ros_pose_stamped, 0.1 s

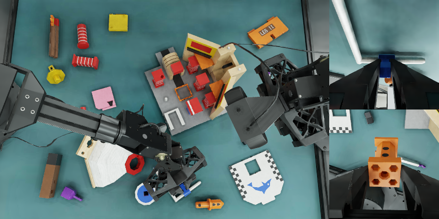R -42 -209 244, 1 -1 -100, 92 40 0, 33. L -197 -53 28, -41 -27 -87, 57 -82 -2, 9. Camera -158 14 784, 21 -3 -98, 0 -100 3
right_pose: {position: {x: -0.0415, y: -0.2086, z: 0.2436}, orientation: {x: 0.547, y: 0.837, z: -0.003, w: 0.005}}
right_gripper: {position: 0.0334}
left_pose: {position: {x: -0.1969, y: -0.0530, z: 0.0282}, orientation: {x: 0.921, y: 0.293, z: -0.247, w: 0.070}}
left_gripper: {position: 0.0090}

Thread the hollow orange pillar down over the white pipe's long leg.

right_pose: {position: {x: -0.0416, y: -0.2087, z: 0.2436}, orientation: {x: 0.547, y: 0.837, z: -0.003, w: 0.005}}
right_gripper: {position: 0.0000}
left_pose: {position: {x: -0.2008, y: -0.0537, z: 0.0485}, orientation: {x: 0.920, y: 0.292, z: -0.252, w: 0.074}}
left_gripper: {position: 0.0000}
